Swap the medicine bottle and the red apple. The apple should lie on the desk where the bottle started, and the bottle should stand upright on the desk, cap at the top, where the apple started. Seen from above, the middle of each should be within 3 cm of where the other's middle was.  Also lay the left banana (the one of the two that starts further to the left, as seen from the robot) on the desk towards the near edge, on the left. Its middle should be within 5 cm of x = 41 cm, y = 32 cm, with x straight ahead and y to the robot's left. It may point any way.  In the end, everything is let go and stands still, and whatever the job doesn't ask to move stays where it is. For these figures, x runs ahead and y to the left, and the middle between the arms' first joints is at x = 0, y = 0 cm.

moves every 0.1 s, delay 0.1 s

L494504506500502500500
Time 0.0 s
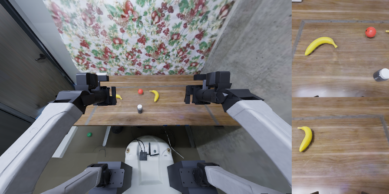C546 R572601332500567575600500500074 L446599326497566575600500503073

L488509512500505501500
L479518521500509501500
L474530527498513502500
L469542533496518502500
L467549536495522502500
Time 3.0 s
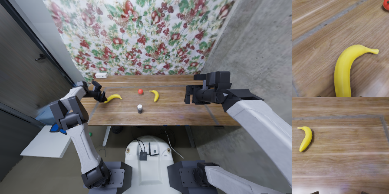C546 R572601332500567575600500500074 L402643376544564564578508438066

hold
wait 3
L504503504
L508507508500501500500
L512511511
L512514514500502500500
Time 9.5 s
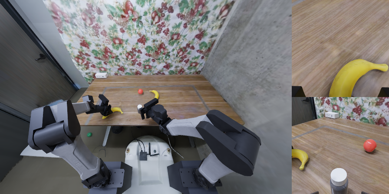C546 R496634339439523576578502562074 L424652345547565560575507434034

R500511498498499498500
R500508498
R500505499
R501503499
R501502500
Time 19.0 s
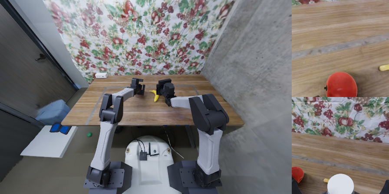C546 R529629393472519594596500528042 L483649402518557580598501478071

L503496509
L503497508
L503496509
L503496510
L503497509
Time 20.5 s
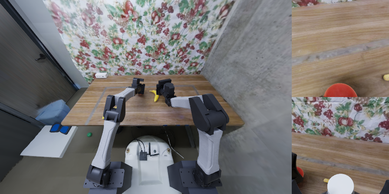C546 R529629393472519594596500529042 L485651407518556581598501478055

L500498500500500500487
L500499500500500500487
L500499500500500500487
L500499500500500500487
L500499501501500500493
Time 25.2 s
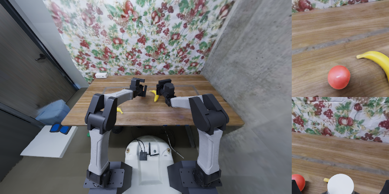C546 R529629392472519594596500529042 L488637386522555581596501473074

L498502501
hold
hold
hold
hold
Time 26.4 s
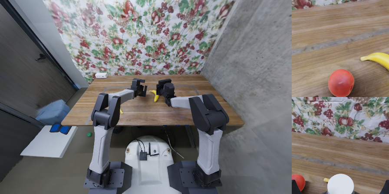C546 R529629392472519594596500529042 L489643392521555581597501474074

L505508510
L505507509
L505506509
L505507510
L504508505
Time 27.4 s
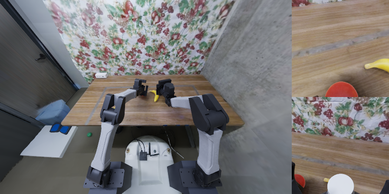C546 R529629392472519594596500529042 L491649400521556580597501474074

L503506502
L502504500
L502502499
L502502499
L502501499500501500491
L502501499500501500491
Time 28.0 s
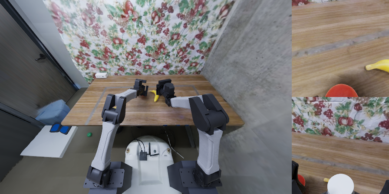C546 R529629392472519594596500529042 L491650401521556580597501474070

L502501499500501500482
L502501499500501500482
L502501499500501500482
L502502499500500500482
L501501499500500500482
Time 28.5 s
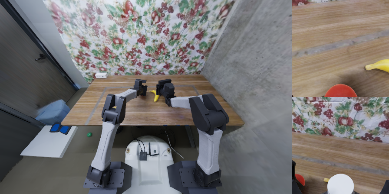C546 R529629392472519594596500529042 L491650401521556580596501474050

L501501500500500500491
L500502500500500500491
L500501500500500500491
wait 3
L500490497
L500479494500501500490
L498468477500502500490
L496457459500503500490
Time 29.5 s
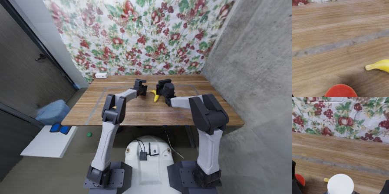C546 R529629392472519594596500529042 L491650400521556580596501474050

L495458441501504500490
L497459435504505499490
L500464431505505499490
L501472427504505499490
L501478426503505499490
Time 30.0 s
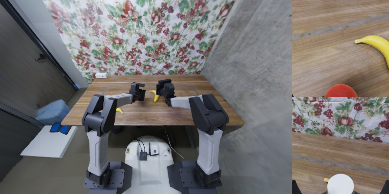C546 R529629392472519594596500529042 L488644372524558578595501470050

L499481427503505499490
L499493442504504499490
L500505456504503499490
L500512474
L499514483
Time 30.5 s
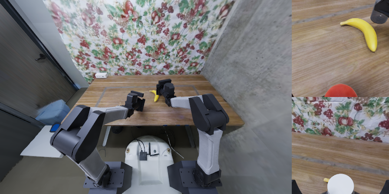C546 R529629392472519594596500529042 L488645352529556578594501465050

L500506493
L500507495
L500509493
L499509492
L499506492
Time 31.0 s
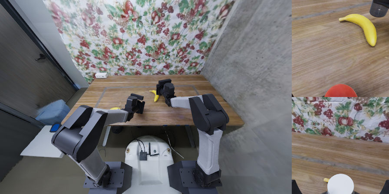C546 R529629392472519594596500529042 L488648351529554579594501465050

L500503493
L500503493
L500503494
L500502495
L500499497
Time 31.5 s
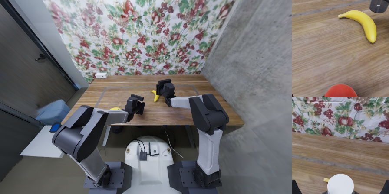C546 R529629392472519594596500529042 L488650349529556578593501464050

L500498499
L500496500
L500496501
L500496501
L500496501
L500496501
L500496501
L500496501
L500496501
R490500504500499500490 L500496501501500499525
R480501508499498501490 L500497500500500500525
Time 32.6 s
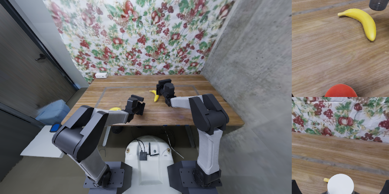C546 R529629392472519594596500529042 L488650349529556578593501464053

R463500516500496501490 L498490496500500500518
R446498522501493501490 L496482491
R432496524501491501490 L491468482500496500500
R429495525501491501490 L486459476500492500500
R431494526502492502490 L470460478500488500500
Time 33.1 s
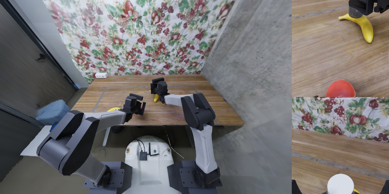C546 R513632398465522591593500536042 L486642344528557578594501466075

R433494527503492502490 L457465484500485499500
R438506524502492502490 L443478489498483499500
R441517521502492502490 L432487494497482500500
R458530513501495501490 L433491496497483500500
R473538506500497501490 L438492495497486500500
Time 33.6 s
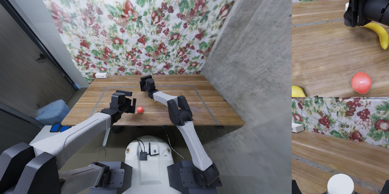C546 R489635409455520587589500545042 L468627338512556582599501484075

R485531501 L451494496497490500500
R490517502 L463495497498494500500
R491505503502499502490 L481497500
R491503502502499502490 L492497501
R492504501 L498497502
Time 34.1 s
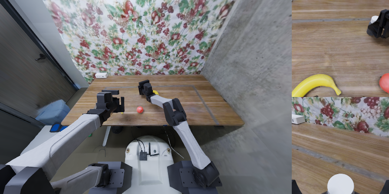C546 R486646409454522586588500547042 L451624336500557582600501499075

R492503501 L498498502
R492502501 L498498502
R492503500 L498498502
R492502500 L498497503
R492503500 L499497503
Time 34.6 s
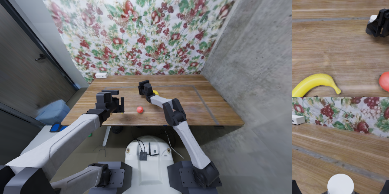C546 R486647409454521586588500547042 L450625335501558581600501498075

R493502500 L499496504
R494502499 L500497503
R495502498 L500499502
R496502498 L500502501
R498502499 L500502501
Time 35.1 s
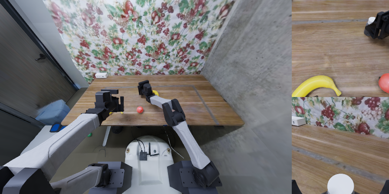C546 R484647409454520586588501547042 L450623336502557582600501497075

R499502499 L500502500
L500502500
L500503500
L500503500
L500502500
R500502500
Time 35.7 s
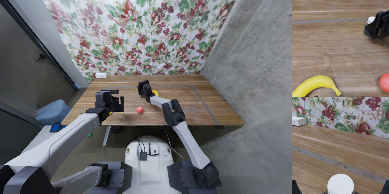C546 R484647409453520586588501547042 L450624336502558582600501497075

hold
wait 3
R500501500500500500533
R500502500500500500533
R501501500500500500524
R501496500
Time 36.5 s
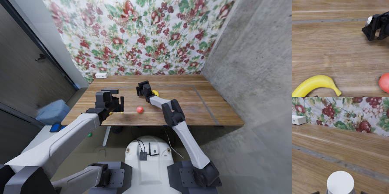C546 R484649409454521586588501547073 L450624336502558582600501497075

R501491501
R501491501
R501491501
R500492501
R501492500
R501492501
R501493500
R502485497
R504478493
R509463485501501500500
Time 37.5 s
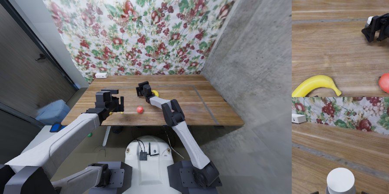C546 R484650408454522586588502547074 L450624336502558582600501497075

R512445481502502501500
R521435477503504501500
R529434474504505502500
R540448472503506501500
R549465473501507500500
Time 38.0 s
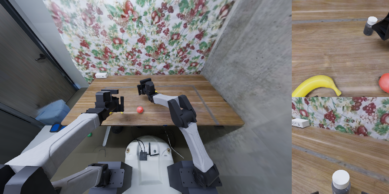C546 R490633398454522586588502547074 L450624336502558582600501497075

R554479476499508500500
R558484480499509500500
R549485485499507500500
R537483488500506500500
R522486493501504500500
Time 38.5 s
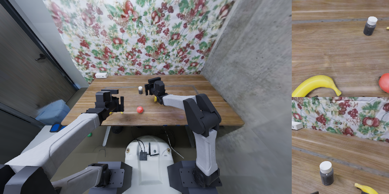C546 R508625388460523589591502541074 L450624336502558582600501497075

R513491496
R509497499
R509499499
R509498500
R509498500
